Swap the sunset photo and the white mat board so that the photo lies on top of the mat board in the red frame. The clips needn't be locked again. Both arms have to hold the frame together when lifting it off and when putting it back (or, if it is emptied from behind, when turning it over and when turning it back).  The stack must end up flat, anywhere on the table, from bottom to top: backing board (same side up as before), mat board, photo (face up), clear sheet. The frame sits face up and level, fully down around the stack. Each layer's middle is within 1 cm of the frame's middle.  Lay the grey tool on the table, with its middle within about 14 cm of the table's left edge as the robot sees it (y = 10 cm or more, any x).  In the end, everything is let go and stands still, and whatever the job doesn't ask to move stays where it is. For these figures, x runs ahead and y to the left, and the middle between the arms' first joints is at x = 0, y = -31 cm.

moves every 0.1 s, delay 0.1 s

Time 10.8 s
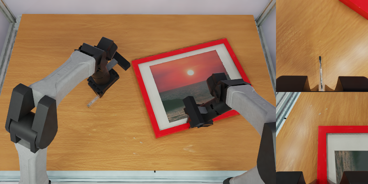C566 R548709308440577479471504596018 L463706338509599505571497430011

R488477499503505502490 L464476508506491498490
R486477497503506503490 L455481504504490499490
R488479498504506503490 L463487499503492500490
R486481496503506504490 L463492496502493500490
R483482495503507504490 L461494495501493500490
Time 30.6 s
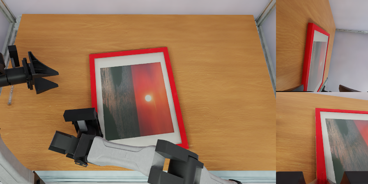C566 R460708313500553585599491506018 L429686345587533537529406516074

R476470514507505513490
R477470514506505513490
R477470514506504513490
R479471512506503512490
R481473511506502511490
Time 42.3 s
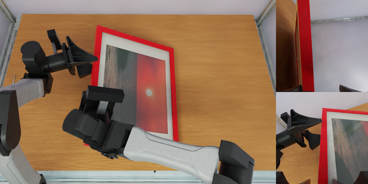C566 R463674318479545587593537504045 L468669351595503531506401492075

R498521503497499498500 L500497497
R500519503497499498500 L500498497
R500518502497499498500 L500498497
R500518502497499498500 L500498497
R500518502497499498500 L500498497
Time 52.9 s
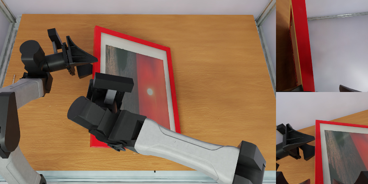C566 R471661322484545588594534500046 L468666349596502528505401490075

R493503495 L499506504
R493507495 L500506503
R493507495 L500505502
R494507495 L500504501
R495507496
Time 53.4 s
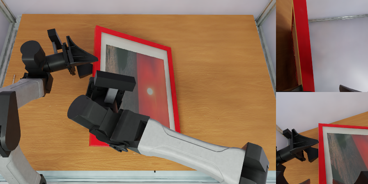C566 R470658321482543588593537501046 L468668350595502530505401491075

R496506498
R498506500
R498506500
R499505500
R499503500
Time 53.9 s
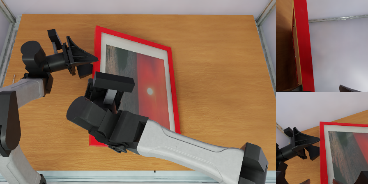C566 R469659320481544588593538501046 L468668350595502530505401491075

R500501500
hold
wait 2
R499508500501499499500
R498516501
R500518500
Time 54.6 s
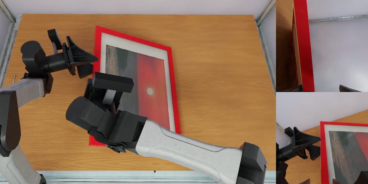C566 R468659321480543588592540501046 L468668350595502530505401491075

R505530498499498494495
R504531499499497494495
R505531498499497493500
R506526498499498493500
R505524499499499494500
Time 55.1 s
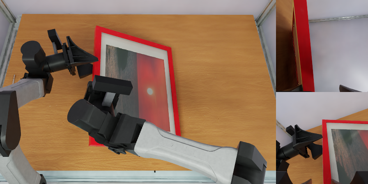C566 R466663321478542588591541503039 L468668350595503530505401491075

R503524499499499494500
R504524498499499494500
R504525498499499494500
R503524498499499494500
R503523498499499494500
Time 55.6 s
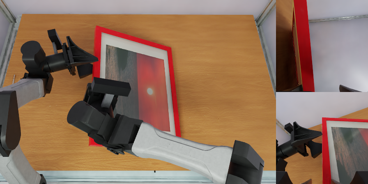C566 R465666321478542588591541503039 L468668350595503530505401491075

R505521498499499494500
R506518498499499495500
R507516498499499495500
R507516498499499495500
R507515498499499495500
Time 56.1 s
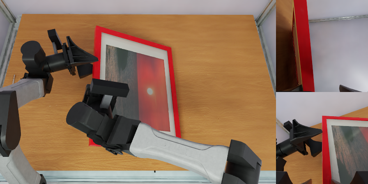C566 R465667321478542588591540504039 L468668350595503530505401491075

R507515498499499495500
R506511499499500496500
R503506500
R502502500
R502502500
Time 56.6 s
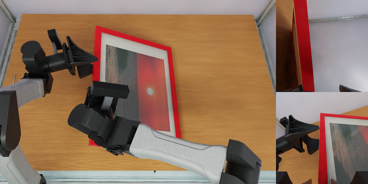C566 R466671320479544587593537504039 L468668350595503530505401491075

R502502500
hold
hold
hold
R500503500
R499505501
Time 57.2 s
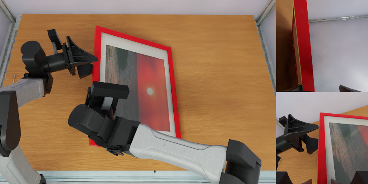C566 R466671320479544587593537504039 L468668350595502530505401491075

R499507500500500500496
R498509500
R497507501
R497504501
R497503500
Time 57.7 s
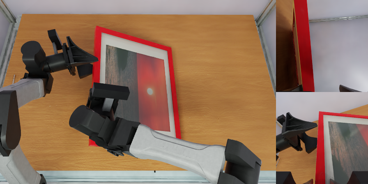C566 R467673320479545587593536504034 L468669350595503530505400492075

R497503501
R497503501 L500498499
R497503501
R498503500
R498503500
R498503500
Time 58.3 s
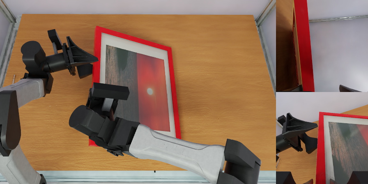C566 R466673321479544587593537504034 L468669350595503530505400492075

R499503499
R499503499
R499503499
R499503499
R500502499500500500489
R500501499500500500489
R500501499500499500488
R502502499
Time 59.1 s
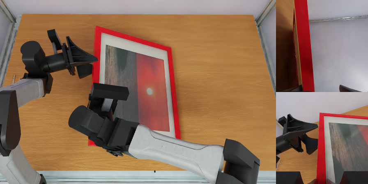C566 R466673321479543588593537504021 L468669350595503530505400492075

R502502499
R503502499
R503502499
R503502499
R503502499499500498480
R503502499499500498480
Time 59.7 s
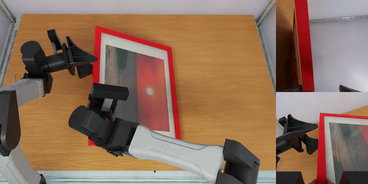C566 R466673321479542588592538504019 L468669350595503530505400492075

R503502499499500498482
R502502499499500499482
R503501499499500499482
R502501499
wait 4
R505494500499500501490 L503493500500501498500
R509488500499501503490 L506486500500501496500
R515480500499501507490 L511478502499501497500
R518476500499500510490 L515474505495500498500
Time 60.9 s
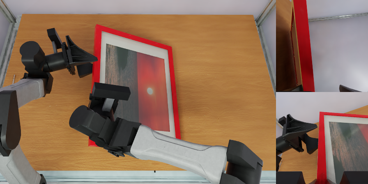C566 R467671320478543588592539504018 L468666349596500528503401490075

R525467503499500514490 L522464508497499498500
R529455506501501518490 L528449510502498499500
R533448508501502521490 L532443512503497499500
R534450507501502521490 L534444512503497498500
R535454507501502521490 L535448512502497498500
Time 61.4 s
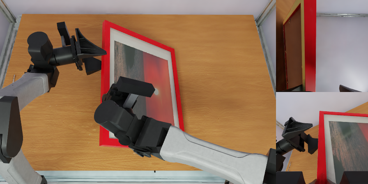C566 R477661319470542586584554503018 L477657349597502524502400501075

R535456506501502521490 L537451512500497498500
R537459505501501521490 L538454512500496498500
R539460504501501521490 L540457511500496498500
R539463503501501521490 L541461511500496498500
R539466503501501520490 L541465511500496498500
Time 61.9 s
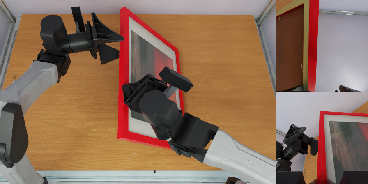C566 R493648321463534586569573501018 L492643351598502521501400504075

R527475503501500515490 L530474511500496499500
R528478503500500515490 L531478512500496499500
R531479504500501516490 L535480512500497499500
R527482503500501513490 L532484512501497498500
R530484504500502513490 L535486512501496498500
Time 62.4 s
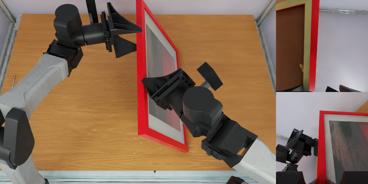C566 R506639321456526586553585501018 L504634351598502522502400504075

R534485504500501515490 L538488513499496499500
R530487503501502513490 L533490513499497499500
R532489503500502513490 L536493513500496499500
R535490504500502514490 L538495513499496500500
R531492503500502512490 L533497513499496500500
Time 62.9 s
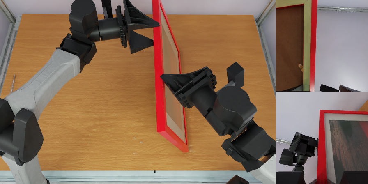C566 R518635322452519586538593501018 L515629352598502522501400504075

R533494503500502512490 L535500514499496500500
R538495504499502514490 L538502514499496500500
R533496504499502511490 L534504514499496500500
R532499504499503511490 L533507515499496500500
R531498504500503511490 L531509515498496501500
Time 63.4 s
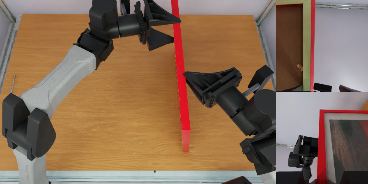C566 R531632322449510585521598501018 L528625352598501521500400503075

R533500504499503511490 L532510516498496501500
R524500503499503507490 L523512516498495501500
R520500503499503506490 L520513516499495501500
R519501504500504506490 L518514516498495501500
R520501504500504506490 L519514516498495501500
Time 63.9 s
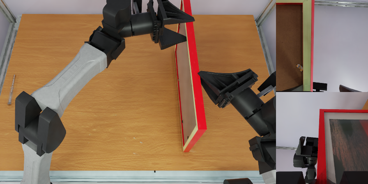C566 R539631322447505585510600501018 L536624352598500521500400503075

R518501504500504505490 L518515517498495501500
R515501504499504504490 L515515517498495502500
R515502504499504504490 L514515517498495502500
R515502504500505504490 L514515516499495501500
R516502505500505504490 L515516516499495501500
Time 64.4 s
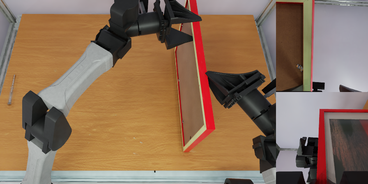C566 R544631322446502584504600501018 L540624352598501520500400503075

R515502504499505503490 L514516517499495501500
R512502504499505502490 L512516517499495502500
R509502504500505501490 L509516516498495502500
R508501505500505501490 L507516516499495502500
R508502505500505501490 L507516516499495501500
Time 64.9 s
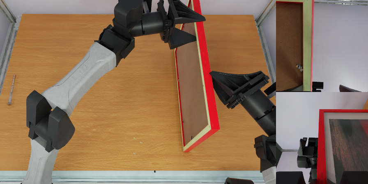C566 R546631322447500585501600500018 L542624352598501520500400503075

R508502505500505501490 L507516516499495501500
R508502505500505500490 L507516516499495502500
R506501504500504500490 L506516515499495502500
R505501504500504500490 L505515514499495502500
R505501503500503500490 L504515512499495502500
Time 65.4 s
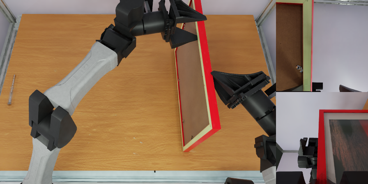C566 R547631322447500585500600500018 L543624353598500520500400503075

R504501503500503499490 L503515511499496502500
R503501502 L502514507499498502500
R503501502 L502513502
R503501502 L502511500
R502501502 L501509498
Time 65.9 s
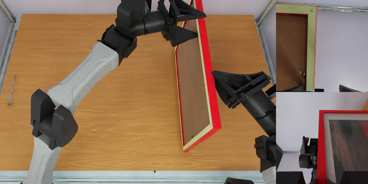C566 R547631323448500586500600500018 L544626356597501526500400504075

R502501502 L501506497
R501501502 L501505496
R501501502 L501504496
R501501502 L500503497
R501501502 L500503497
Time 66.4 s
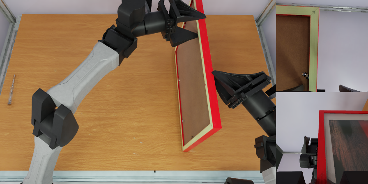C566 R547631323449500586500600500018 L544627356597501526501400503074

R501501501 L500503497
R501501501 L500503497
R501501502 L500502498
R501500502
hold
hold
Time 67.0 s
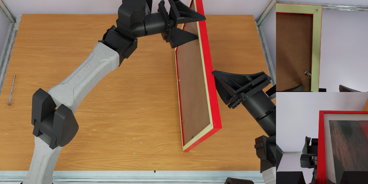C566 R547631323449500586500600500018 L544628356597502525501400504074

hold
R501501501 L485499499
L470499499
L458494497
R501501501 L446474498503499497500
R501501501 L453452482507502495500
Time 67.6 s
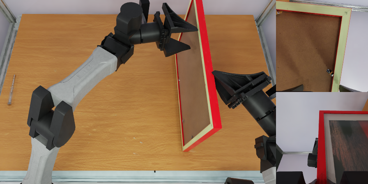C566 R547631323449500586500600500018 L539639356597508523506401511074

L467443464508507495500
L480445451508511495500
L488456458507510496500
L493473458505509498495
L496485454504509500495
